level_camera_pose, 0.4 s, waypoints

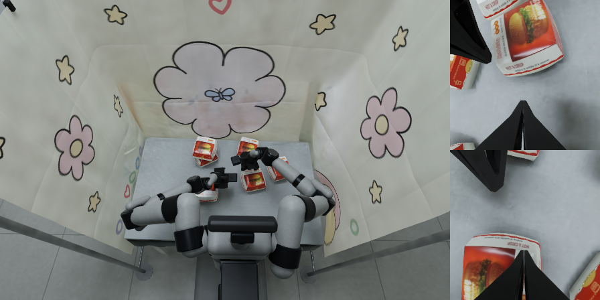R 101 1207 590, -37 92 -15, -30 3 95, 1. L 33 1212 539, 65 70 28, 0 37 -93, 0. Camera 1326, 0 86 51, 100 0 0
R525802397463592485470503595001 L508803385565570528500537407000

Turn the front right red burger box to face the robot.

R538803410482596478463515592001 L535803375558569542539522411001
